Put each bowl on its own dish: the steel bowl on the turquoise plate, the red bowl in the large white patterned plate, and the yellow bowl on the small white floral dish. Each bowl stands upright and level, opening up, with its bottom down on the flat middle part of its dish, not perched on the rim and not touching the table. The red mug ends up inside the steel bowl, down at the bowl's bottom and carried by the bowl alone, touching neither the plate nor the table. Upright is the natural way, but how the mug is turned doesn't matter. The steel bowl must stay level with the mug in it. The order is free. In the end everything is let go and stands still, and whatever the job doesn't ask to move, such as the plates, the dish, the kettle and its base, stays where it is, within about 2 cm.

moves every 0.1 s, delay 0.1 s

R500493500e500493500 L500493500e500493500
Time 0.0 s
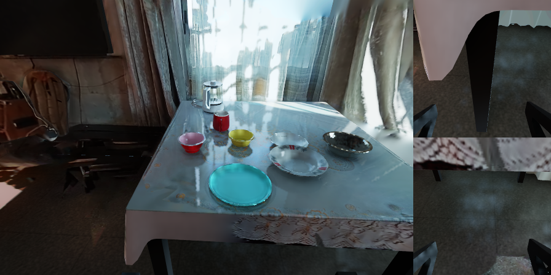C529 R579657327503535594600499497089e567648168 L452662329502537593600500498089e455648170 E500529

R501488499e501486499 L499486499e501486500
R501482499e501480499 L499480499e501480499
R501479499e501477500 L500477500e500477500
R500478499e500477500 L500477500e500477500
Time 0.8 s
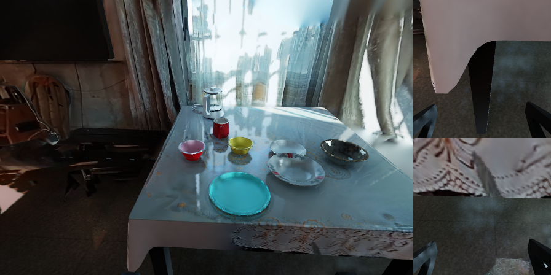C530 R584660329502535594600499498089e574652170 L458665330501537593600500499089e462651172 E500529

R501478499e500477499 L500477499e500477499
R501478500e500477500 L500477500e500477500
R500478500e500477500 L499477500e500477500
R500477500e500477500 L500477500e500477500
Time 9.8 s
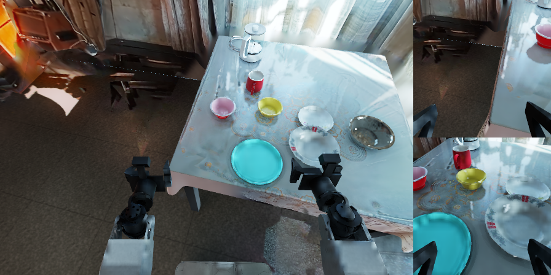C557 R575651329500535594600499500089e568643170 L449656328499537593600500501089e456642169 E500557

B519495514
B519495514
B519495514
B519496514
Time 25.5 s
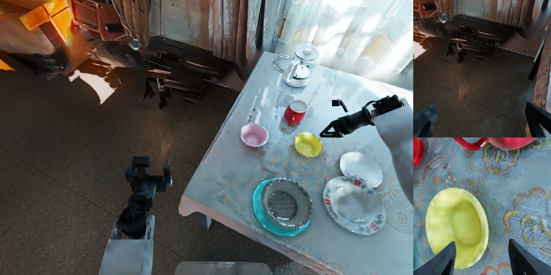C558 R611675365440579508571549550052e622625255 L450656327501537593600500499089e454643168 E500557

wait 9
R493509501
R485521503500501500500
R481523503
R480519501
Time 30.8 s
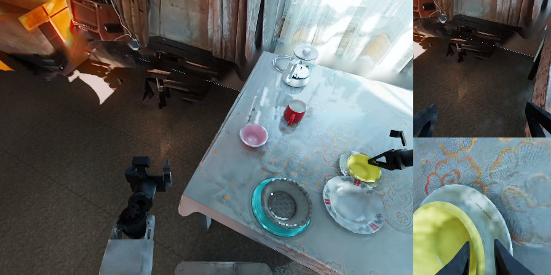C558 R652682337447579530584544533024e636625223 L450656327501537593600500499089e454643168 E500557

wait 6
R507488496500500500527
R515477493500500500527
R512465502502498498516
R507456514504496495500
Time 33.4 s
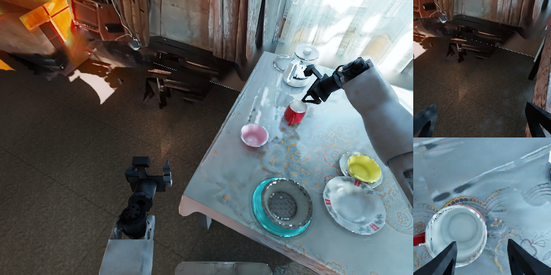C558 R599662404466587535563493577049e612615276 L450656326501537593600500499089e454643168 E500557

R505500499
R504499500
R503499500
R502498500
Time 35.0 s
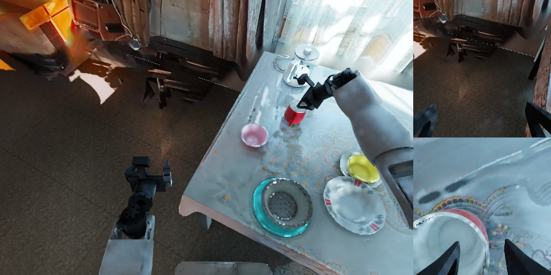C558 R598674406467588535564494576039e607616279 L450656327501537593600500499089e454643168 E500557

R497496503500500500467
R498496502500500500481
R498496502500500501492
R497496502500499501492
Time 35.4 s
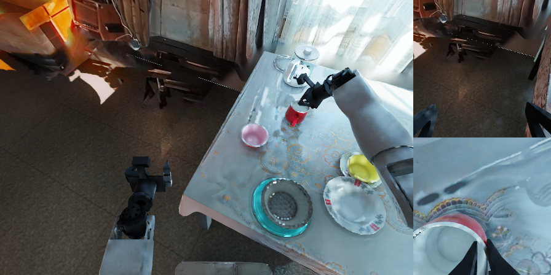C558 R598674406467588535564494576009e606616280 L450656327501537593600500499089e454643168 E500557

R497496502500499500492
R498480501
R499464501
R497456502
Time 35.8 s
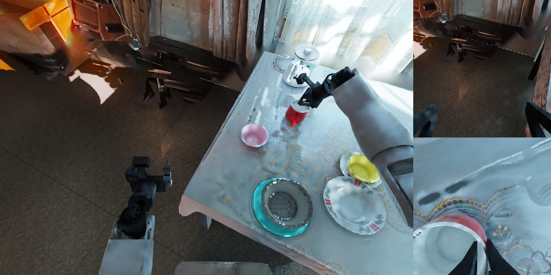C558 R597672406467589533564494577009e607615280 L450656327501537593600500499089e454643168 E500557

R504454505
R505469504
R502483503
R500494501
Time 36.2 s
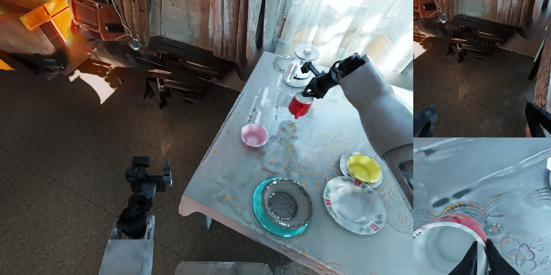C558 R598660406467588534564494577009e610613279 L450656327501537593600500499089e454643168 E500557

R499496500
R499496500
R499496500
R499496500
R500497500
R500498500
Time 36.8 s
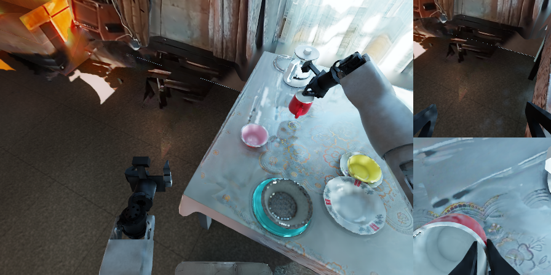C558 R598659406467588534563494577009e611614279 L450656327501537593600500499089e454643168 E500557

R500498500
R500498500
R500498501
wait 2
R500498501
R500498500
R500498500
R495497488500498500492
R490496475500496501492
R484498454498493501492
R483503440497492500492
R481506432496491499492
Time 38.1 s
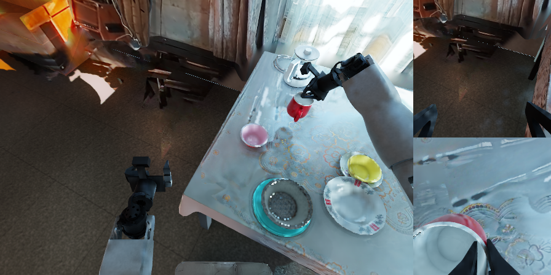C558 R591655396463587532558494581009e616617271 L450656327501537593600500499089e454643168 E500557

R481504432496491499492
R480502433497491500492
R479498435498490500492
R480500434497490500492
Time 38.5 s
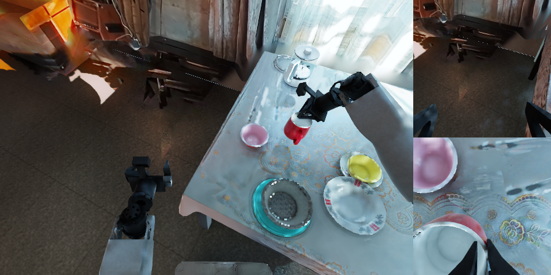C558 R582656371459588524547498588009e626622253 L450656327501537593600500499089e454643168 E500557

R479501433496490500492
R479501433497491500492
R479500433497491500492e514502459
R479501433496491500492e512501460
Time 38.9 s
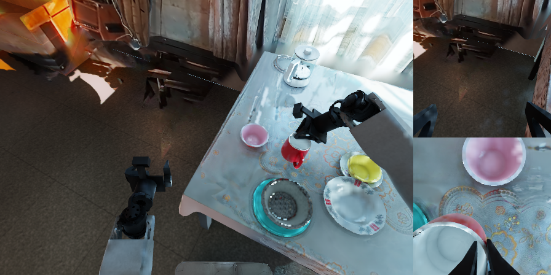C558 R573654346456588515535501594009e634623238 L450656327501537593600500499089e454643168 E500557

R477502433497490500492
R477502433497490500492
R478501433496490500492
R485518451497493500492
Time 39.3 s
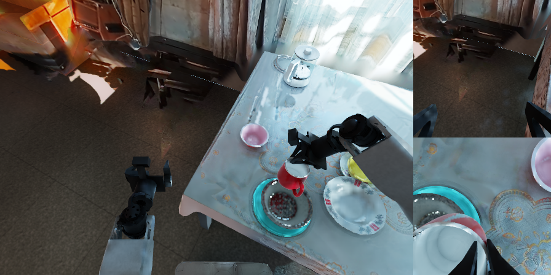C558 R563654322454588507522504597009e638623224 L450656327501537593600500499089e454643168 E500557

R491533468498496500492
R497541486
R498538492
R498530496
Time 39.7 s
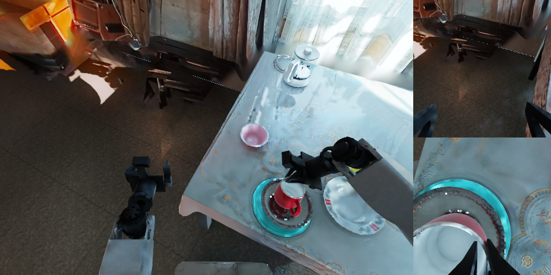C558 R560665311454589502518506598009e638624216 L450656327501537593600500499089e454643168 E500557

R499523499
R499513498499500500522
R498506497499500500522
R499501498500500500518e495503497
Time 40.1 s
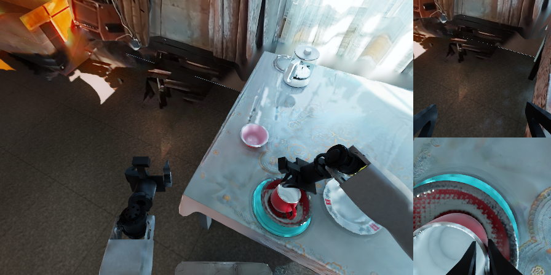C558 R560672311454589502518507598019e636626214 L450656327501537593600500499089e454643168 E500557

hold
R499502498
R499504496
R500504497
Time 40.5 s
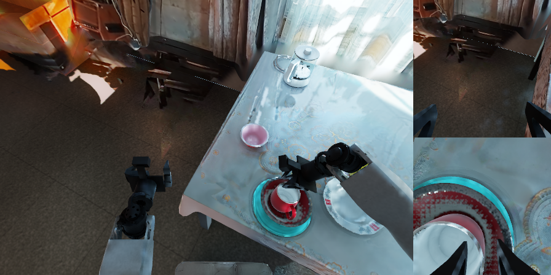C558 R560671312453588503518506598029e635627214 L450656327501537593600500499089e454643168 E500557

hold
hold
hold
hold
R506487500500500500524
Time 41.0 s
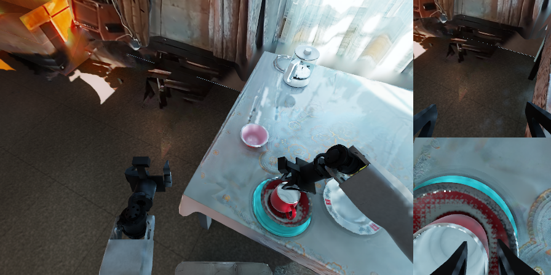C558 R559672311453588502518507598029e635627214 L450656327501537593600500499089e454643168 E500557

R512475499500500500524
R509466513506500496514
R504465528512501491500
R482479546519502487500
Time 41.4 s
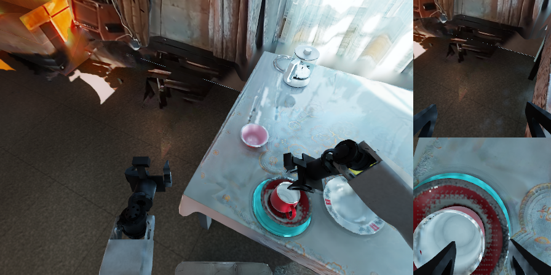C558 R563664313457590506518502598051e636625215 L450656327501537593600500499089e454643168 E500557

R465492559524502486500
R454500563526502485500e455527540
R452499564526502486500e447529538
R460504558521502489500e449525530
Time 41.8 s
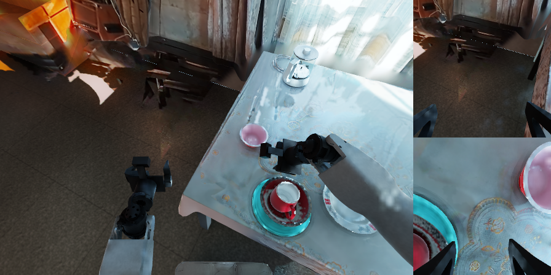C558 R552664333477591534517469594051e628630228 L450656327501537593600500499089e454643168 E500557

R467510550515501492500e453521524
R481515532507501497500
R490515518
R498509508
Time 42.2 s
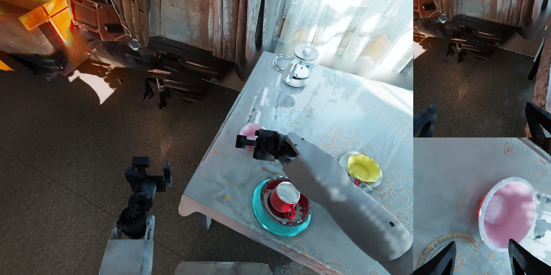C558 R541670349487586550515452586051e612638236 L450656327501537593600500499089e454643168 E500557

R501502504e493503499
R500497502e495502498
R499497500
R498499498
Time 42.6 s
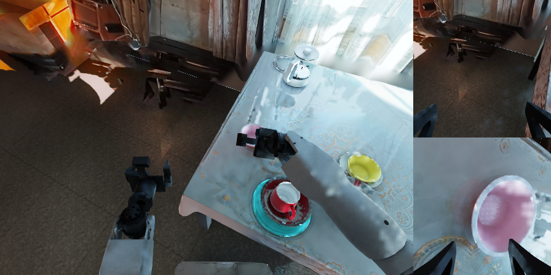C558 R543671352488585551516451586051e610639236 L450656327501537593600500499089e454643168 E500557

R499499498
R500498500
R501498500
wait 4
R496512506
R492525513
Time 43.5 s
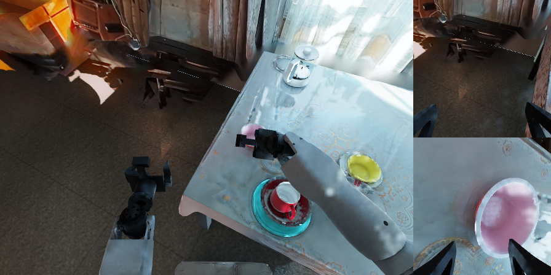C558 R542672352487585550515451586051e609640235 L450656327501537593600500499089e454643168 E500557

R492527514
R491520511e476508500
R495508509501500501485e481507498
R497503507501501500485
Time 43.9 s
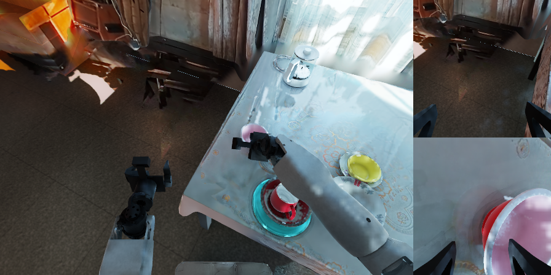C558 R540681356487586550515452586048e603642236 L450656327501537593600500499089e454643168 E500557

R498502501500500500460
R500500501500500500465
R501499501500500500479
R500499501500500500493
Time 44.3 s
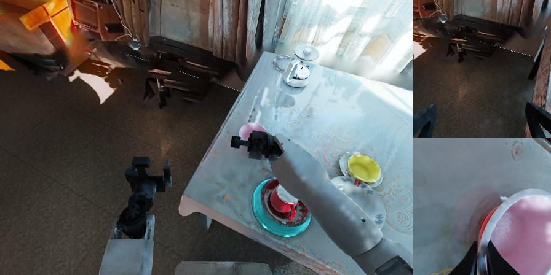C558 R539682357487585550515452586009e601643236 L450656327501537593600500499089e454643168 E500557

R501498501500500500493
R501498501500500500493
R500482501
R500466501
R501457502e502496507
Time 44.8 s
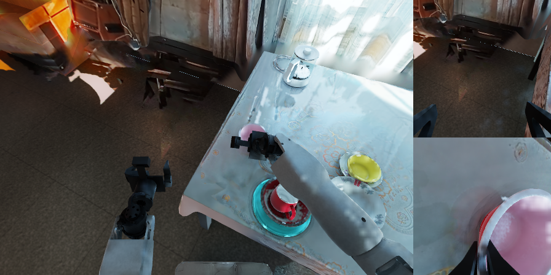C558 R538681355486587548515454588009e601643236 L450656327501537593600500499089e454643168 E500557

R503453508504500499493e499497508
R501471506
R496488502
R497497500
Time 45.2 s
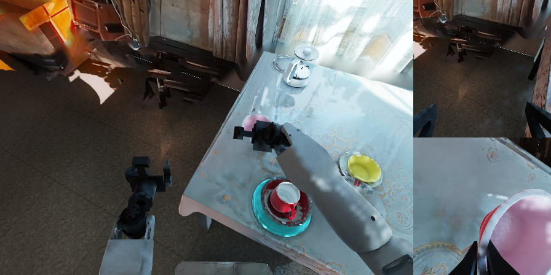C558 R540667357487585551515451586009e602642238 L450656327501537593600500499089e454643168 E500557

R499498501
R499497500
R498497500
R498497500
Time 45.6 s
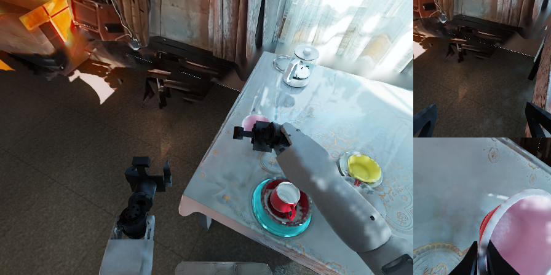C558 R540667357487585550514451586009e602642238 L450656327501537593600500499089e454643168 E500557

R499497500
R500498500
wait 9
R509498492500503500493
R519498484500506501493
R532499471499509501493
R543502463499512500493e507506450
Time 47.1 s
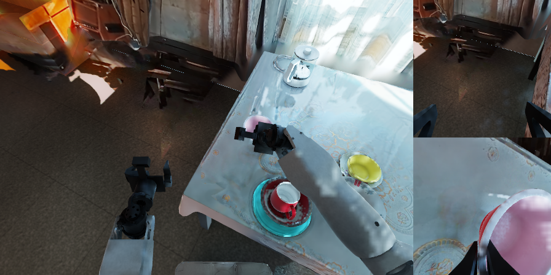C558 R543666353488585552520451585009e603643234 L450656327501537593600500499089e454643168 E500557

R546502458499513500493e500507442
R544503455499514501493e495507438
R542502450498514502493e495505436
R545503449498515502493e494502434
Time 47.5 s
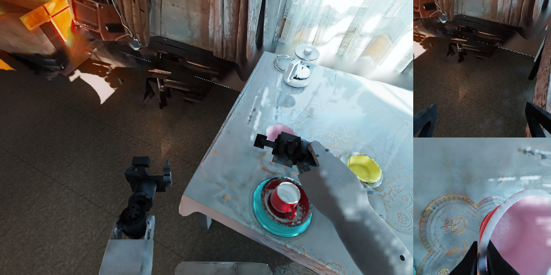C558 R559665341496585553534451581009e605645217 L450656327501537593600500499089e454643168 E500557

R550501450499516501493e491500434
R550500449499516501493e486498434
R550501447499516501493e481496433
R551501445498517502493e476494433
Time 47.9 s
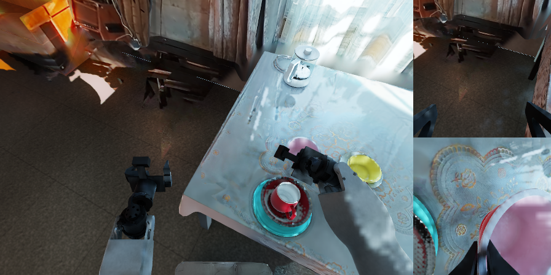C558 R575665327504585553548452574009e602645197 L450656327501537593600500499089e454643168 E500557

R553501444498517502493e471492434
R553501443499518502493e466491437
R552501443499517502493e461490441
R550502445499517502493e458489448
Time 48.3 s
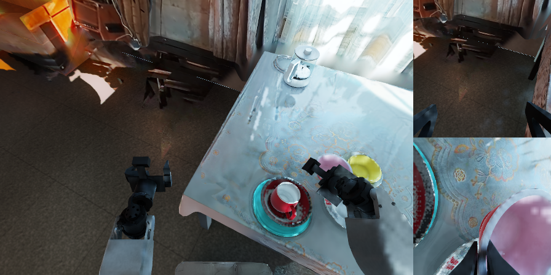C558 R594664310513585551563453562009e593643178 L450656327501537593600500499089e454643168 E500557

R541511453498514502493
R529520463498511502492
R512529479499505502493e455499487
R506533491e454502497
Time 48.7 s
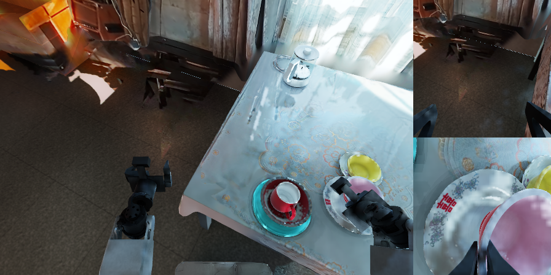C558 R609668294521586547574455550009e579640163 L450656327501537593600500499089e454643168 E500557

R498531498e462503503
R495526499
R500509501500500500519
R502500502500500500519
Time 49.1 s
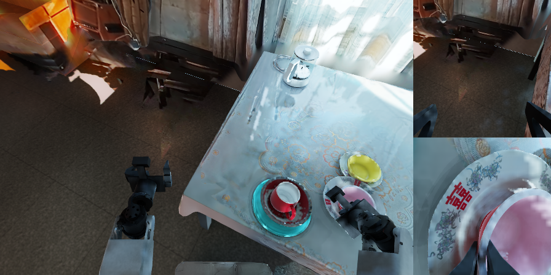C558 R609680292520586546575456549010e568641163 L450656327501537593600500499089e454643168 E500557

R501499501500500500516
hold
hold
hold
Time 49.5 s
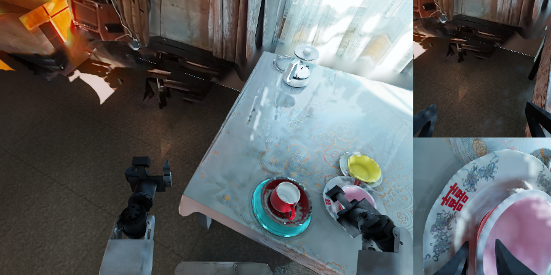C558 R610679292521586547575455549026e567641163 L450656327501537593600500499089e454643168 E500557

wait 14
R497488494500500500515
R495478489500500500515
R492464482500500500509
R492458475
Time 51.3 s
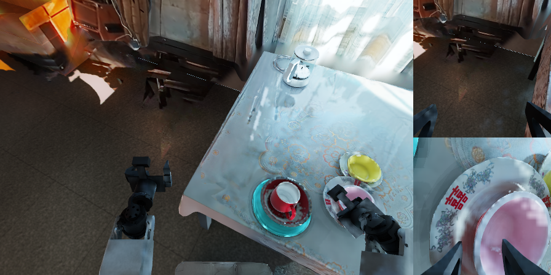C558 R608674291520586548575456549039e568640161 L450656327501537593600500499089e454643168 E500557

R493454476
R494455480e493492488
R495464485e487496495
R495471490
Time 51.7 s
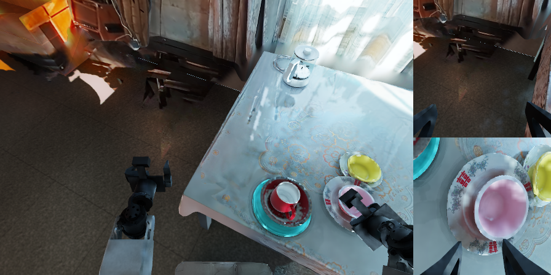C558 R606657282521586546575455549039e569637155 L450656327501537593600500499089e454643168 E500557

R494485495
R499494498e496498500
Re496499500
hold
